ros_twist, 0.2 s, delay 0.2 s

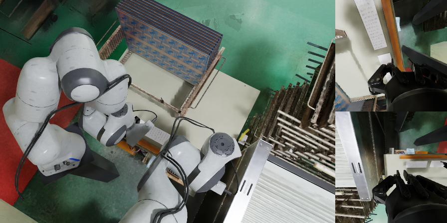R 480 -82 332, -1 0 -100, -53 85 0, 20. L 268 234 102, -3 -1 -100, -95 -30 3, 53. Camera 296 -133 1354, 14 28 -95, 88 -48 -1

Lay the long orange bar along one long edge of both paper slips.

right_twist: {linear: {x: 0.000, y: 0.000, z: 0.000}, angular: {x: 0.00, y: 0.00, z: 0.00}}
right_gripper: {position: 0.020}
left_twist: {linear: {x: -0.002, y: 0.004, z: -0.002}, angular: {x: 0.01, y: -0.02, z: -0.01}}
left_gripper: {position: 0.052}
